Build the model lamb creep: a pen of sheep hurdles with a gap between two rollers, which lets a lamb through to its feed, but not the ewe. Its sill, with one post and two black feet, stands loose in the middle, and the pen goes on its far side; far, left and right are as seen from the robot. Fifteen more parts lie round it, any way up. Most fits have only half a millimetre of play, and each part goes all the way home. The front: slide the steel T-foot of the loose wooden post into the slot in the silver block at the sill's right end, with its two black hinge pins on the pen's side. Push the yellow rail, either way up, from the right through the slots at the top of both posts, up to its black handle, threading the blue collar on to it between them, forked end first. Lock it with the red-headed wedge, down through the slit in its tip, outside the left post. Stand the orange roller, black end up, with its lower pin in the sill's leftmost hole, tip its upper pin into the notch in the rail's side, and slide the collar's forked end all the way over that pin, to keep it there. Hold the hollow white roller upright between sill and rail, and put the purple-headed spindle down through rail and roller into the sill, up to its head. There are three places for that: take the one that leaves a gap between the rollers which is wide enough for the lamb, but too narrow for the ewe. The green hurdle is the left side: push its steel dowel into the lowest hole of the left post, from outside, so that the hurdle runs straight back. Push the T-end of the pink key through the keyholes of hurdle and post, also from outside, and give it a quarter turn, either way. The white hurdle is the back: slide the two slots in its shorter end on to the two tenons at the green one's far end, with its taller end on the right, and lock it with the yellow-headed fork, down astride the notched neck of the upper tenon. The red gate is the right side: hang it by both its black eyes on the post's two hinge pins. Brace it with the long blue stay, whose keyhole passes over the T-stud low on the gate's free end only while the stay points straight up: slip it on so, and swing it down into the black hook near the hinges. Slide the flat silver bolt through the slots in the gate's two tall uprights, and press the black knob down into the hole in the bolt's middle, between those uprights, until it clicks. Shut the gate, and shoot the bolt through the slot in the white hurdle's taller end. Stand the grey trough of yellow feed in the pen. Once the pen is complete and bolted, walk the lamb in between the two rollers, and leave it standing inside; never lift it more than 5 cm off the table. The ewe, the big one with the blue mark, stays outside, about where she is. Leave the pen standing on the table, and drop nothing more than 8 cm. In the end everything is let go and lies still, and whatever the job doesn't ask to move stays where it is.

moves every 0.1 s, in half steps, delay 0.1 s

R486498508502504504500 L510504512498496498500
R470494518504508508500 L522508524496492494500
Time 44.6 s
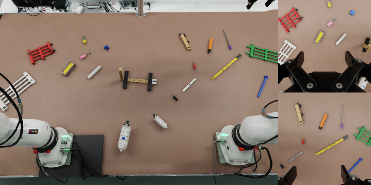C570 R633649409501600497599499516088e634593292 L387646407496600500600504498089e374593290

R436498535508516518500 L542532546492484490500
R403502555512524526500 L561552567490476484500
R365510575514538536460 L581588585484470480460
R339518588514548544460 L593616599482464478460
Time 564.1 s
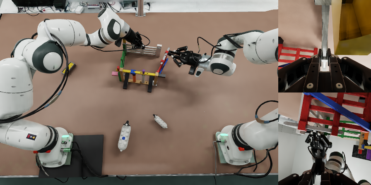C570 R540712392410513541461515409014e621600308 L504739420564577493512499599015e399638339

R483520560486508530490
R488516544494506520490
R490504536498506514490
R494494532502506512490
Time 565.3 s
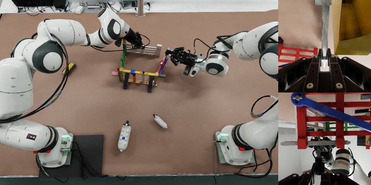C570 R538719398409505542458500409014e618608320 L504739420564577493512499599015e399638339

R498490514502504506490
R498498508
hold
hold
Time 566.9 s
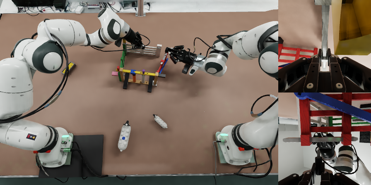C570 R538717400410501543457500410014e618609322 L504739420564577493512499599015e399638339

R504514492
R504510494
R504506496
R504504498
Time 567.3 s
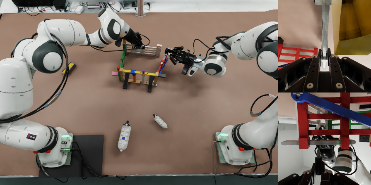C570 R537719400410500543457500410014e618610323 L504739420564577493512499599015e399638339

R504504498
R504506498
R504506496
R502506496
R502506496
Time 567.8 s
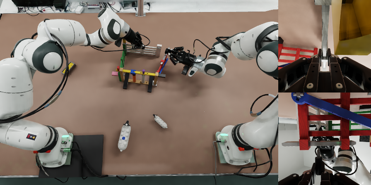C570 R538719400410500544456500410014e618611323 L504739420564577493512499599015e399638339

R502504498
R502504498
R502504498
R500504498
R500504498
R500504498
R500504500
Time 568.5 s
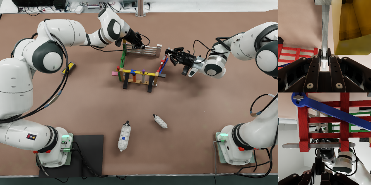C570 R538720399410500544456500410014e618611324 L504739420564577493512499599015e399638339

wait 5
R500502500
hold
hold
R500502500
R500504500
hold
hold
R500504502
R498504502
R498504502
R498504502
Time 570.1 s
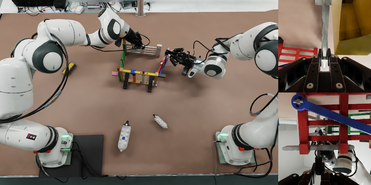C570 R538721399410500544456500410014e618612325 L504739420564577493512499599015e399638339

R498504502
R498506502
R498506502
R500508500
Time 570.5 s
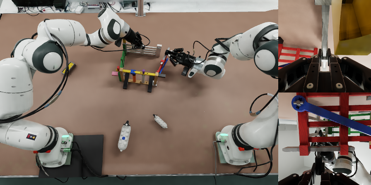C570 R538722399410500544456500410014e618612325 L504739420564577493512499599015e399638339

R500508500
R500506500
R500504500
R500504500
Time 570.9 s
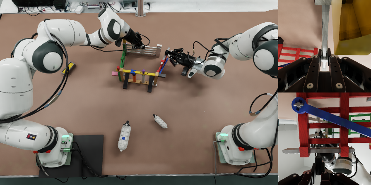C570 R538723399410499544456500410014e617613326 L504739420564577493512499599015e399638339

R500504500
R500504500
hold
R500504500
hold
R500504500
R500504500
R500504498
R500504498
R500504498
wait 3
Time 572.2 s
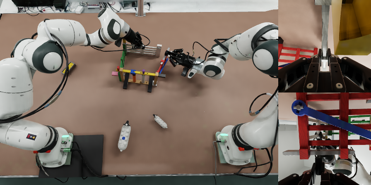C570 R538724399410500544456499410014e617614327 L504739420564577493512499599015e399638339

R500494502
R500494500
R500496500
R500500500
hold
R500504500
R500506500
R500508500
R500510500
R500512500
R500514500
R502514500500498498490
R502514500
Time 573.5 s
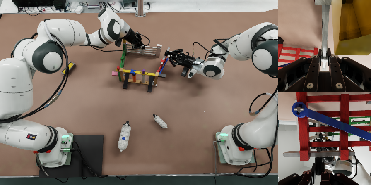C570 R538724399410500544456500410014e617614327 L504739420564577493512499599015e399638339

R502512498
R502512498
R500510498
R500508498
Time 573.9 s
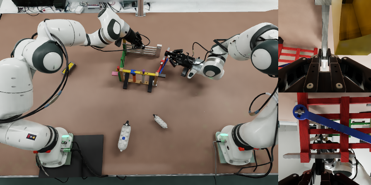C570 R538725400410500544456500410014e617615327 L504739420564577493512499599015e399638339

R500508498
R500508498
R500508498
R500508496
R502508496
R502508496
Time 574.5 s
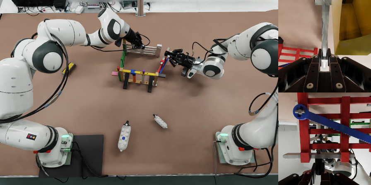C570 R538725400410500543457500410014e617615328 L504739420564577493512499599015e399638339

R502508496
R502508496
R502508496
R502508496
R502508496
R502508496
R502504498
R502502500 L502500498
R502502500498500500514
R502502500498502500506 L504500498
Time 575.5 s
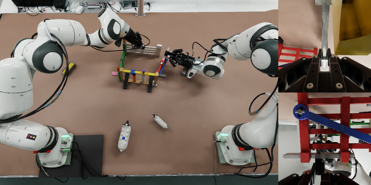C570 R538725400410500543457500410014e617615328 L504739420564577493512499599015e399638339

R502502500498502500506 L504500498
L506500498
R496488502 L506500496
R492484500502500500500 L506500496
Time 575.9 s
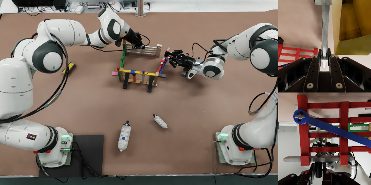C570 R538727399410501543457500410020e617616328 L504739420564577493512499599015e399638339

R490484496 L508500496
R486482492 L508500496
R484482486 L510500496500502500490
R480482478 L508500496
R480482472 L506500498
R480482468
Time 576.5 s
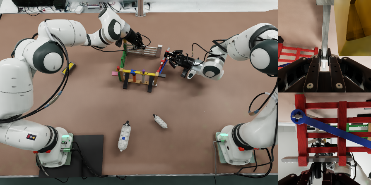C570 R537727398409501542458500409020e617616328 L505739419564577493513499599015e399638339

R480482468
R482478470
R484476476
R486474480
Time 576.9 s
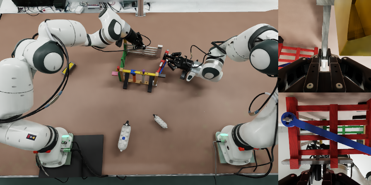C570 R535728395409501541459500409020e616616328 L506739419564577493513499599015e399638339

R486474478
R484474476
R484474474
R486474474
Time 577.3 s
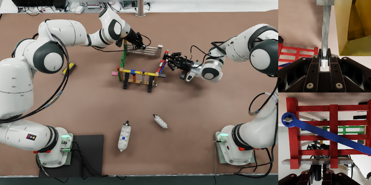C570 R535728395409501542458500409020e616616328 L506739419564577492513499599015e399638339

R486474474
R486474474
R486474474
R486472474
R486474476
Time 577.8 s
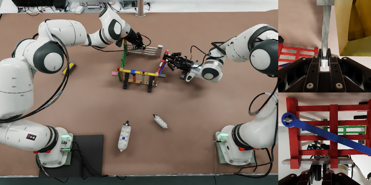C570 R535728395410501543457500410020e616615328 L506739419564577492513499599015e399638339

R488478478
R490482486
R498486500
R510492518
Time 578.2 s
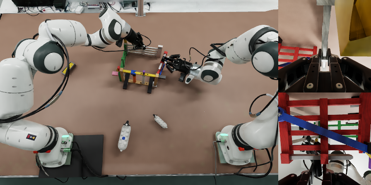C570 R532726389409501542458500409020e615613325 L506739419564577492514499599015e399638339

R514500522
R514504520
R512506518
R508504516
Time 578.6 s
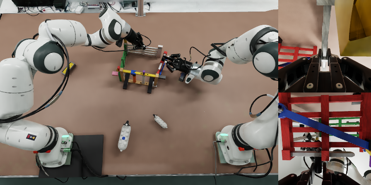C570 R533725390409501542458501409020e615612324 L506739419564577492513499599015e399638339

R504504512
R498504508
R496504504
R494504504
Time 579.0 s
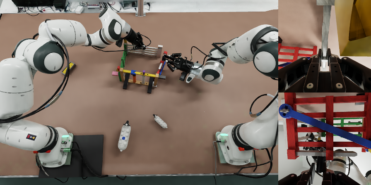C570 R534724391410501543457501410020e616612324 L506739419564577492513499599015e399638339

R496506502
R496506502
R496506500
R496504500
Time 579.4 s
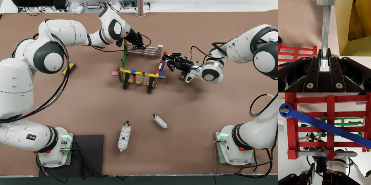C570 R534725392410500543457501410020e616612325 L506739419564577492513499599015e399638339

R496502498
hold
R498498496
hold
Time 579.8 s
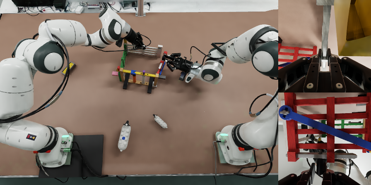C570 R534725392410500543457501410020e616613325 L506739419564577492513499599015e399638339

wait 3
R500498498502496500500
hold
R498498498502492500500
R498500498502490500500
R500500500500490500500
R500502500500490502500
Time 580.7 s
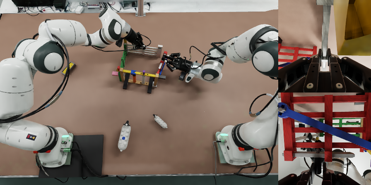C570 R533725391409500540460502409020e616613325 L506739419564577492513499599015e399638339

R502504502500492502480
R502506502498494502480
R502508502498496500480
R502508502498498500486
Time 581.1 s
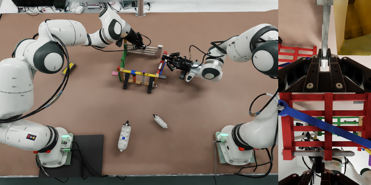C570 R532724391407499538462502407014e616613326 L506739419564577492513499599015e399638339

R496508504498492500486
R490508504498486500486
R482508508500478500490
R474508510500472500490
